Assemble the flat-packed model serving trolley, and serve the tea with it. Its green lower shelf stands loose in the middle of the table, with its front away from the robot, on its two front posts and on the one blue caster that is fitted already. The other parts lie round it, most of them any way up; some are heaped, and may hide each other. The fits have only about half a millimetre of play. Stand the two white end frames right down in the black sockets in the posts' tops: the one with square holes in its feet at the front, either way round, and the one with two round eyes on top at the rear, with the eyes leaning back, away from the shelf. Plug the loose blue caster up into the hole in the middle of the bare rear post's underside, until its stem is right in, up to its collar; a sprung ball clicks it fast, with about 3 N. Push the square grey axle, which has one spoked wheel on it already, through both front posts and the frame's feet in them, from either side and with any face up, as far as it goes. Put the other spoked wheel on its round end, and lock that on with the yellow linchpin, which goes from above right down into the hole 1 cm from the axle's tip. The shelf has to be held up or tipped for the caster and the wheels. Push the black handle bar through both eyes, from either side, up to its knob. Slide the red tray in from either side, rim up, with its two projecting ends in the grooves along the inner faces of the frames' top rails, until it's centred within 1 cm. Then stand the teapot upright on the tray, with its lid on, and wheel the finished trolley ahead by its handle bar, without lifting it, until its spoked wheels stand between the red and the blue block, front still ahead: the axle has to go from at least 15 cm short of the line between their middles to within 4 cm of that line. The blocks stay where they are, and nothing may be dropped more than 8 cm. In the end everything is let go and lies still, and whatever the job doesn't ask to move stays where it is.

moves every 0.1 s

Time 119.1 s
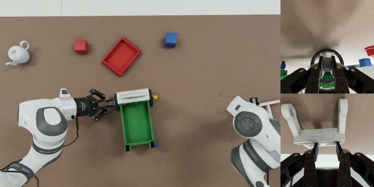C583 R626704252559580509487498599042e599582150 L470710263576564515487492599021e399590170

R528509488499492494500
R500500500500500500500 L500500500
hold
R496497499
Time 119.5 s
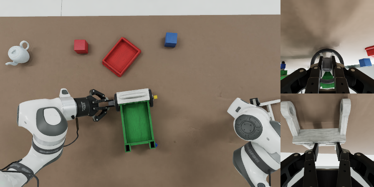C583 R627704252559580511484499599042e599582149 L470710263576564515487492599021e399590170

R498497499
R499497498
R501498497
R502498496
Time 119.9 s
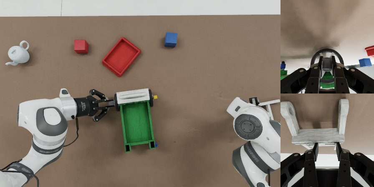C583 R626704253559580511484498599042e599582149 L470710263576564515487492599021e399590170

R503498496
R503498496
R505492495
R506487494
R516489492499499497500
R525491489499498495500
